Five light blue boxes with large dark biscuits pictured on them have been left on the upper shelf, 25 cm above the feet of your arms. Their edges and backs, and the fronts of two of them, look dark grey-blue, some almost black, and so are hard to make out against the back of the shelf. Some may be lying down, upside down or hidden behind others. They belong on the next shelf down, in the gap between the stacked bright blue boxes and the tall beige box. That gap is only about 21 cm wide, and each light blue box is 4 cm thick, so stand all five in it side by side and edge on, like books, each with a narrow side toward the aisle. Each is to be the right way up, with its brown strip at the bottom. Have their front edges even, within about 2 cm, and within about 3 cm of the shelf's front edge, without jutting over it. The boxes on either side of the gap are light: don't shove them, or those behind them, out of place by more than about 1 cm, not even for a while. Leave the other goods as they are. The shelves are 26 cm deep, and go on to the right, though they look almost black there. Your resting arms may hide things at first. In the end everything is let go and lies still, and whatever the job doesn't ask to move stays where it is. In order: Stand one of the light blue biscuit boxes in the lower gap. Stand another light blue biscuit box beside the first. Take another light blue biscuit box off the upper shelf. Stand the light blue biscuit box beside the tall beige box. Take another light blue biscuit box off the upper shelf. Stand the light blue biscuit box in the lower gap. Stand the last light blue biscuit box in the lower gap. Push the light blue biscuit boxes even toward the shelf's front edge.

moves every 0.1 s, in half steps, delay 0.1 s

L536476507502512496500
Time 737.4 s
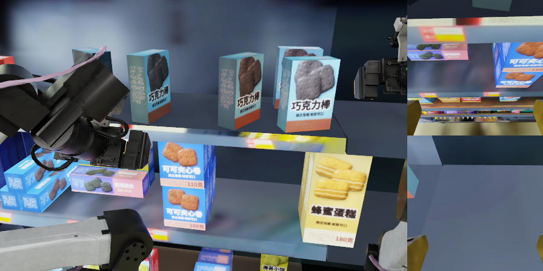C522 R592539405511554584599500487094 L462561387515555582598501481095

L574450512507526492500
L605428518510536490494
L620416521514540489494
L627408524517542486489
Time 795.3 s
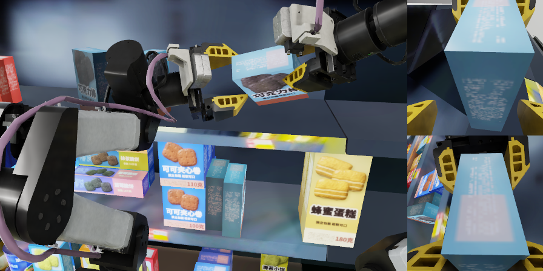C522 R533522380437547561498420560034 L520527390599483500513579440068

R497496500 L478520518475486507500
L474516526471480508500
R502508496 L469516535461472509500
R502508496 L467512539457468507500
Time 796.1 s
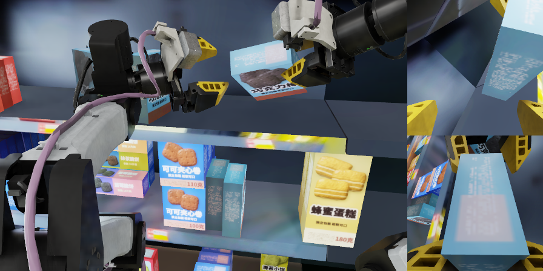C522 R532520380436547561497419559034 L510521395595491530529564429068

R500506497 L452490533453452502500
R500504497 L450496530454454501500
L445506531454454501506
L441514532456456500506
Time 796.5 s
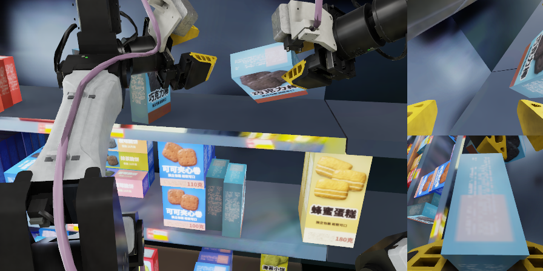C522 R532521380436548560496420560034 L503514398586496550544555429069

R506504501495514507490 L439522536455458498505
R510508502490528513490 L435528537453458496500
R506516498482536519490 L435534531454460494500
R503522497476542524490 L435536527455460492500
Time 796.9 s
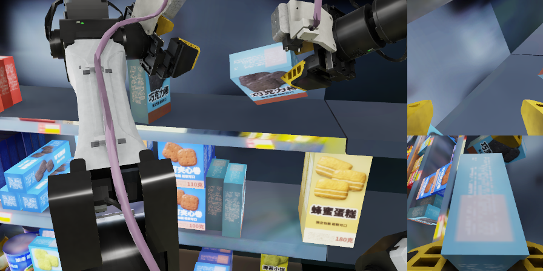C522 R532521378437548561499421562034 L493513403571506570561543434074

R497528497471546528490 L434536517458462493500
R498530494470552532490 L433534513460462491500
R500536490468556536490 L434534507460464491500
R504540489467558539490 L439536501460466489500
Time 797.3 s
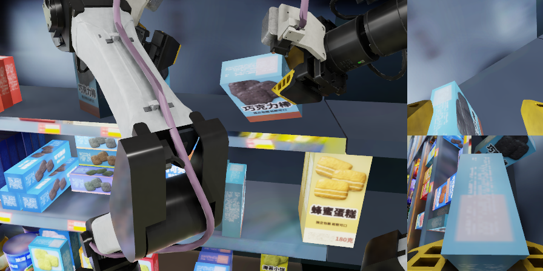C522 R528525373437550560513431571034 L482514407553517583577531444074

R509548492470562539490 L447546494454468488500
R510554497473562540490 L456556490450472486500
R514562504479564538490 L467568488449480487500
R516566513483564537490 L471576490447484489500
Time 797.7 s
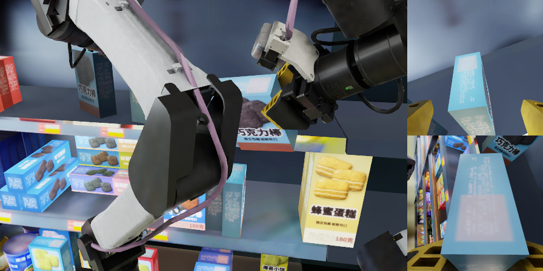C522 R525534367440551562535447577034 L472517407538532587588517455074

R519570521488566536490 L483576495454494488500
R522574524490566536490 L490568500464500488500
R523578525493566536490 L497548500478502492500
R523580525495564535490 L502534499487502493500
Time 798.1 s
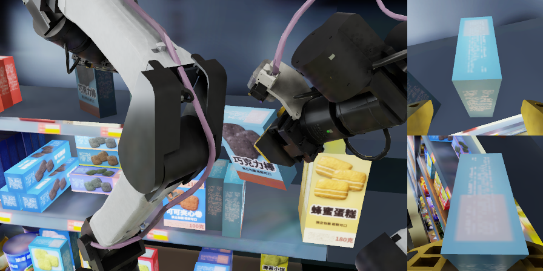C522 R525547366450550571559460570034 L469526407535547581591504458074

R519554523499550527490 L503522497491502495500
R520552522500548526490 L504518499493502495500
R522556521503550529490 L504516499493502495500
R521548519505540522490 L504516499495502494500
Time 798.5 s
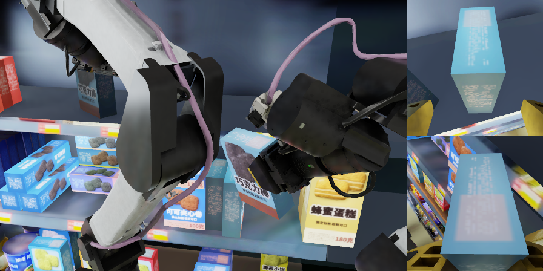C522 R526558367461549578577472557034 L469528407536549580591503458074

R525556521505542519490 L502512499496502495500
R527556524506546523490 L502508499
R533566528507552525490
R534568529509556527490
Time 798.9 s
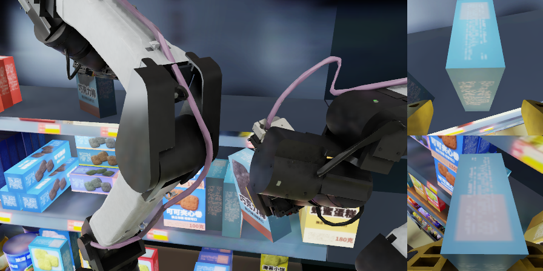C522 R528571368474550583589480540034 L469529406537550578590501457074

R536558532511556527490
R540548537514558530490
R545536540515556529490
R544526539516550523490
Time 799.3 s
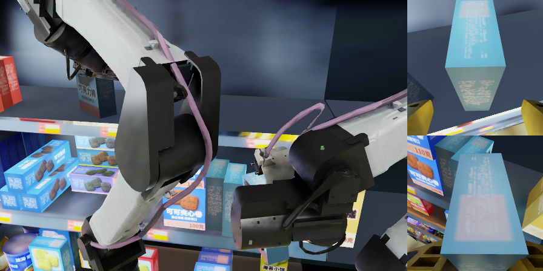C522 R530582371490550586597488519034 L469530407537551578590500457074

R538514531518538516490
R535508528517532512490
R537504527518528509490
R538504528518526506490
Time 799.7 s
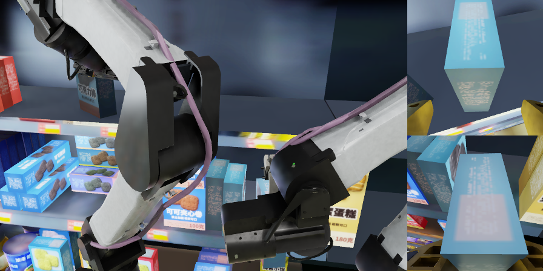C522 R533586373502549587600498499034 L469530407538550578590500456074

R536502525517522502490
R532498521516516497490
R531496519515514493490
R533496519516512487490
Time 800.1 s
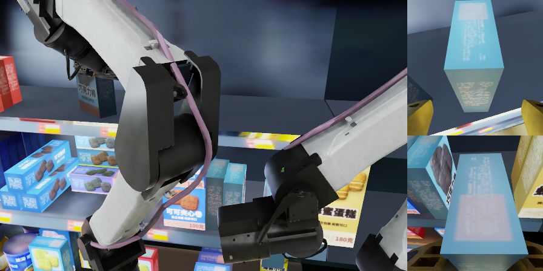C522 R535588375508548587599504488034 L469529407538550578590500456074

R538500521515512483490
R535496518515510483490
R531492516514506486490
R527488514514504486490
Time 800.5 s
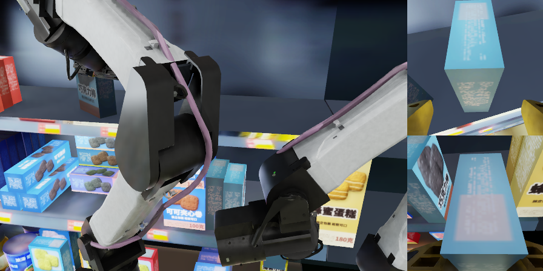C522 R537590376513548587598504483034 L469529407538550578590500456074

R527488514514502486490
R527488514514502486490
R526488513513502484490
R522488511512500486490
